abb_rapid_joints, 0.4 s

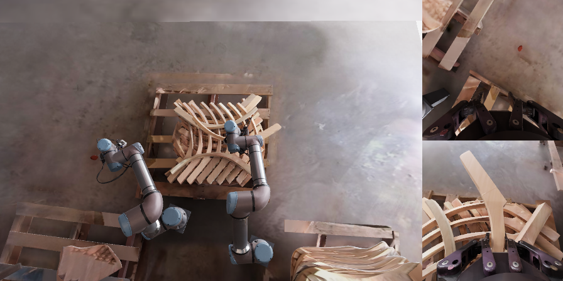R joints 115 -48 64 -105 -106 -85, 660 64 333, 9 -25 -96, -94 -35 1, 37. L joints 139 -87 102 -105 -89 95, 228 771 441, -1 -1 -100, 71 70 -1, 65. Camera -1 -15 2353, 28 13 -95, 35 -94 -3
T_ROB_R: MoveAbsJ [114.6,-48.3,64.5,-104.7,-105.8,-85.0], vmax, fine, tool0;
T_ROB_R: g_MoveTo 36.5;
T_ROB_L: MoveAbsJ [139.0,-86.8,101.7,-104.7,-89.2,94.8], vmax, fine, tool0;
T_ROB_L: g_MoveTo 65.1;

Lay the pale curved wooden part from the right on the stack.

T_ROB_R: MoveAbsJ [122.8,-38.8,55.6,-103.8,-105.6,-80.2], vmax, fine, tool0;
T_ROB_R: g_MoveTo 0.1;
T_ROB_L: g_MoveTo 64.7;
